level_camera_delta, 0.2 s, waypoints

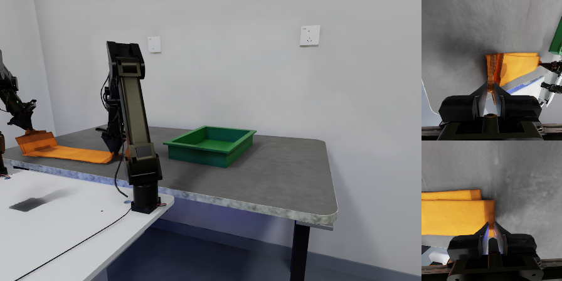R -379 300 945, -16 99 5, 93 17 -34, 12. L -812 240 1103, 51 85 -16, 81 -53 -24, 12. Camera 331, 0 26 97, 100 0 0

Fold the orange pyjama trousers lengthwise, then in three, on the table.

R488454503499500498488 L500500500500500500488
